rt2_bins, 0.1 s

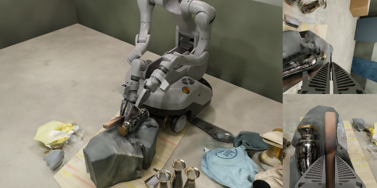R 584 76 317, 48 5 -88, 2 -100 -4, 27. L 579 188 460, 82 -6 -57, 58 11 81, 5. Camera 1588 1107 1470, -62 -55 -56, -66 75 0

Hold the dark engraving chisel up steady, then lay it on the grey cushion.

0 128 128 127 128 128 128 255 128 128 128 128 128 128 252
